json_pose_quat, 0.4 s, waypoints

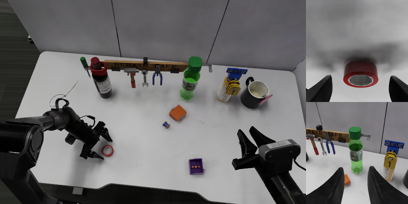R 237 -221 348, 89 37 -28, 37 -93 -5, 26. L 242 209 31, -14 -48 -87, 96 -28 -1, 68. Camera -4 -7 938, 46 5 -89, 12 -99 0
{"right": {"position": [0.237, -0.221, 0.348], "rotation": [0.131, -0.788, -0.136, -0.587], "gripper": 0.026}, "left": {"position": [0.242, 0.209, 0.031], "rotation": [0.153, 0.771, 0.582, -0.209], "gripper": 0.068}}

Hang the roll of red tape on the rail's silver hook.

{"right": {"position": [0.237, -0.220, 0.348], "rotation": [0.127, -0.789, -0.136, -0.586]}, "left": {"position": [0.240, 0.201, 0.016], "rotation": [0.155, 0.771, 0.582, -0.208]}}
